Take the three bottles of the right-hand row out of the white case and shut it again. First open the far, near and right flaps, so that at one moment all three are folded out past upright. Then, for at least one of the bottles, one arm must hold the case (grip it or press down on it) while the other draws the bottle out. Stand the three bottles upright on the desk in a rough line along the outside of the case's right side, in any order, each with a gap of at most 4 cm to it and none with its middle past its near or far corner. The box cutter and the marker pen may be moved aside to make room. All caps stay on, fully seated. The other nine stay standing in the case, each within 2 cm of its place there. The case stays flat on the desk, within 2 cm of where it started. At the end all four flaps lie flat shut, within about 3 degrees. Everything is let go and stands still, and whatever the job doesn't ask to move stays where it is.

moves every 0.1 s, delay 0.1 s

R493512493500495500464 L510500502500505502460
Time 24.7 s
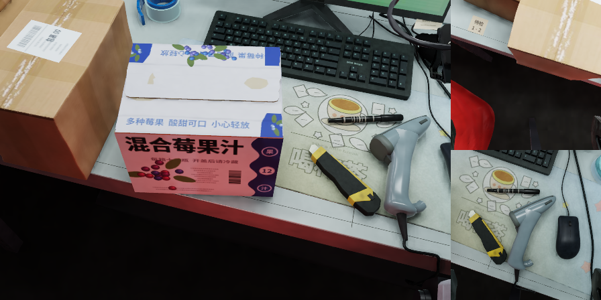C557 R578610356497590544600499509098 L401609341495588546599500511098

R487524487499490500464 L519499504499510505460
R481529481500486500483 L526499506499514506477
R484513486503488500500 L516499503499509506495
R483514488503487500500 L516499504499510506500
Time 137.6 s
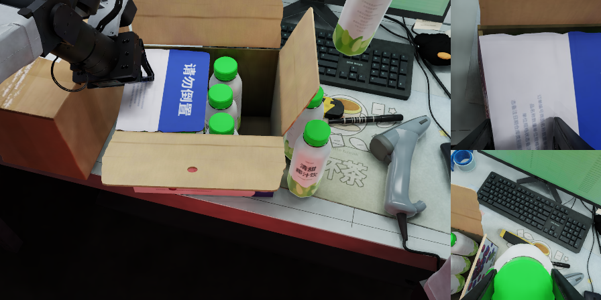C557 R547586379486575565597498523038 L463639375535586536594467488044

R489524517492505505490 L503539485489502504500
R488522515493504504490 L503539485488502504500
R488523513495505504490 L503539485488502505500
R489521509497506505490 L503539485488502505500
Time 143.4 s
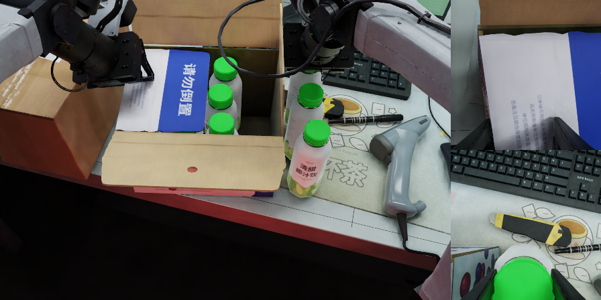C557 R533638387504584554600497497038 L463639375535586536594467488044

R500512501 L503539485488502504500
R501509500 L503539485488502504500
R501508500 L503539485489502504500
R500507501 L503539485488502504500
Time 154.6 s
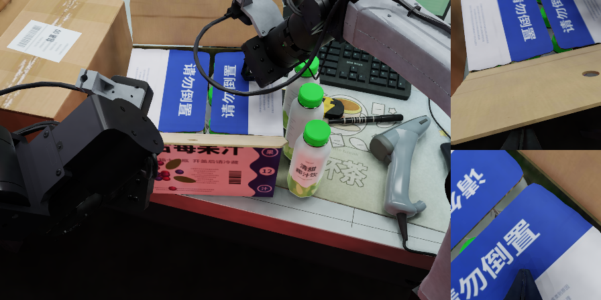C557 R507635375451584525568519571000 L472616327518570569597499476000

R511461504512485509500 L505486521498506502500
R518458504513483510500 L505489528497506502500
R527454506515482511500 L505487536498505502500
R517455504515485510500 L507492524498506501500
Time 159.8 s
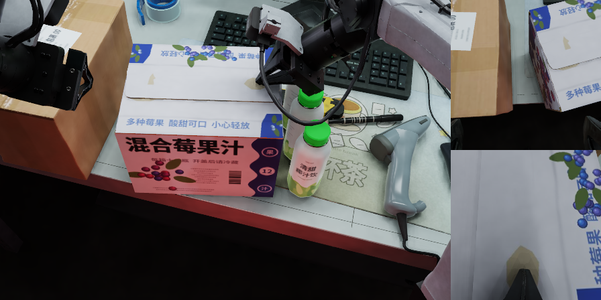C557 R511635371431572510507493600000 L444609350515579559597501474087

R500529493496500497500 L503505497498504499500
R501518493494500496500 L503505497498504499500
R503506492493500494500 L503504497498503498500
R505491494494500494500 L503504498498503498500
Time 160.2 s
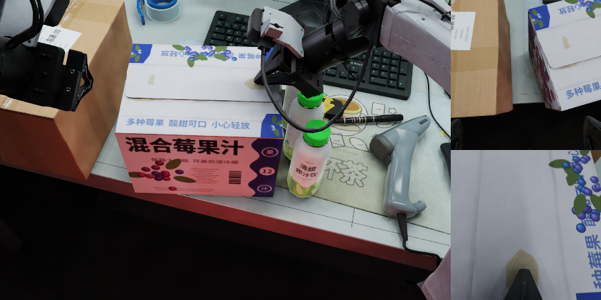C557 R511635370430570510507493600000 L444609350515580559596502474087

R506476498496500496500 L503504498498503498500
R504468504 L503504498499503498500
R507455511506501501540 L504504498499503498500
R512449513507503503540 L503504498499503498500
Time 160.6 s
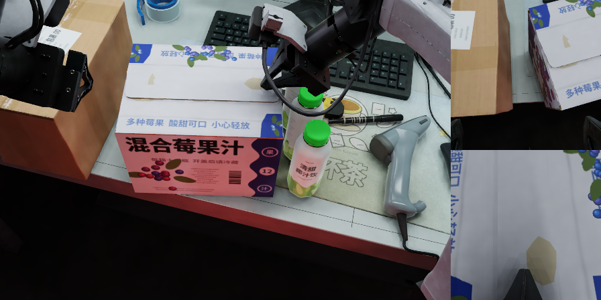C557 R513631367435576503508503600008 L444609350515580558596502474087

R514453514508505503540 L503504498499503498500
R519458517507505503540 L503504498499503498500
R522462515506505503540 L503504498499503498500
R523463518506505504521 L503504498499503498500
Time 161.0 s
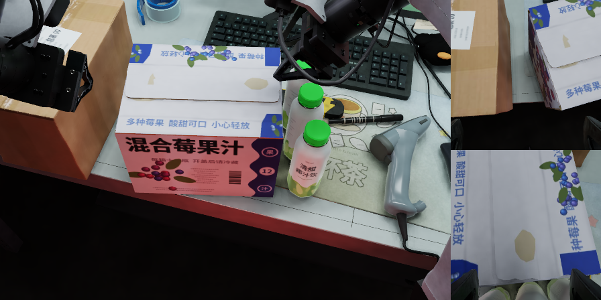C557 R520619371435575510515500599082 L444609349515580558596501473087

R514472512506502503505 L503504498499503499500
R511476510506501504500 L503503499
R510479508505500504500 L502502500
R512478509505500504500
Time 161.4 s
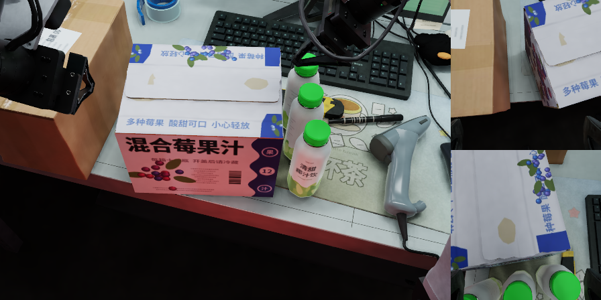C557 R526615375435575514521499598087 L445610349517580557596500471087

R510478508505500504500
R507479506505499504500
R505480505505499504500
R504481505506499504500
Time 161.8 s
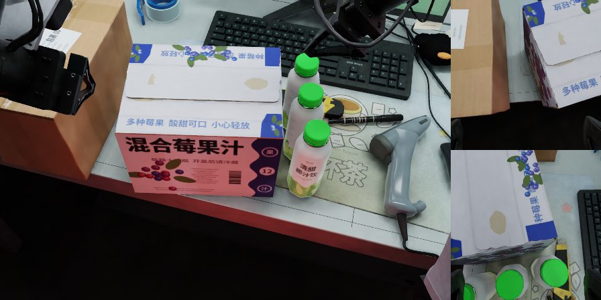C557 R530613377435575516523499597087 L445610349517580557596500471087

R505482505505499503500
R505481504505499503500
R503482504505499503500
R501484502505498503500
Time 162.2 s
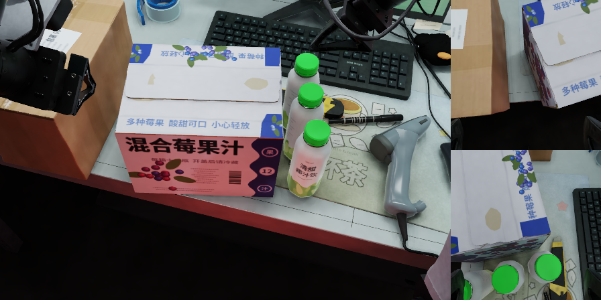C557 R532612378435575517524499597087 L445610349517580557596500471087

R499485501505498503500
R499485501505498504500
R499485501505498504500
R499486501505498503500
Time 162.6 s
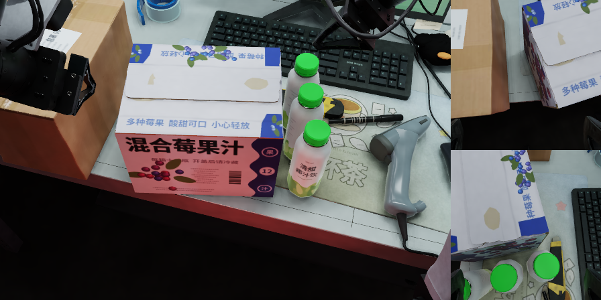C557 R532612378435574517524499597087 L445610349517580557596500471087

R498486501504498503500
R498486501504498503500
R498486501505498503500
R498486500505498503500
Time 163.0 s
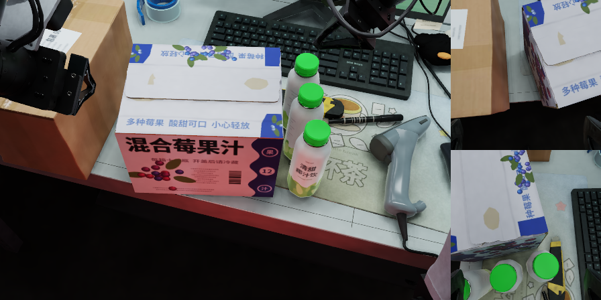C557 R532612378435574517524499597087 L445610349517580557596500471087

R498486500505498503500
R498485500505498503500
R498485500505498503500
R498485500505498503500
R498485500505498503500
R498485500505498503500
R499488499504499503500
R499492499502499502500
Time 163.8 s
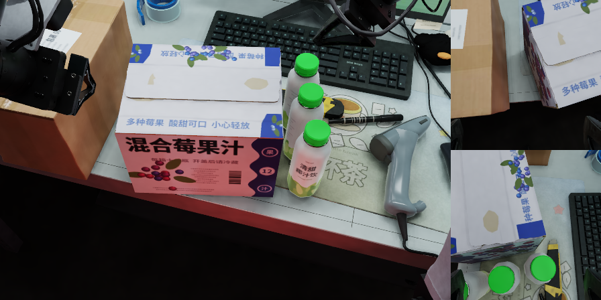C557 R532610379434573518523497597087 L445610349517580557596500471087

R500494499
R500495499
R500496499
R500497499
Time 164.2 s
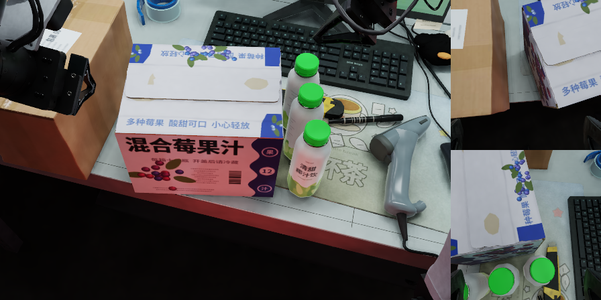C557 R532609379433572518522496597087 L445610349517580557596500471087

R500497499
R500497499
R501497499
R500497499
R500497500
R500497500
R500498500
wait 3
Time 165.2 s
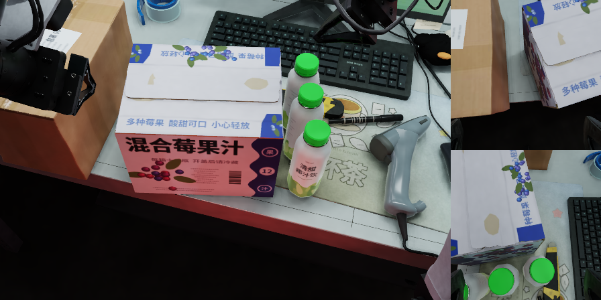C557 R531608379433572518522496597087 L445610349517580557596500471087

hold
hold
hold
hold
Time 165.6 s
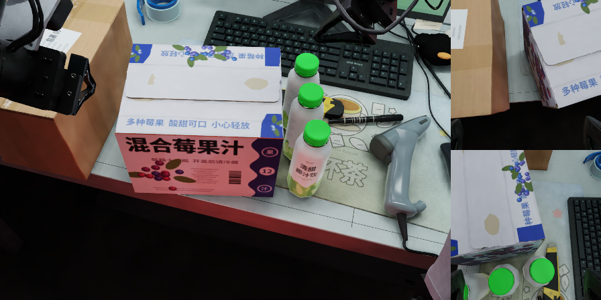C557 R531608379433572518522496597087 L445610349517580557596500471087

done
